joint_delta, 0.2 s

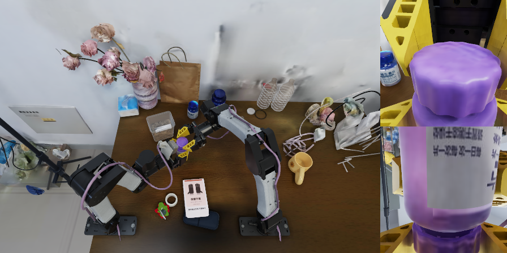R joints 28 123 99 -62 -76 91, 295 29 186, -44 86 -24, -88 -46 -4, 49. L joints -38 98 21 72 13 1, 293 31 140, 62 -78 -8, -78 -62 1, 58. Camera -141 16 977, 54 -2 -84, 0 -100 3

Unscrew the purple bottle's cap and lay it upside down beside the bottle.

R499515530429500456456 L573522541469721530459
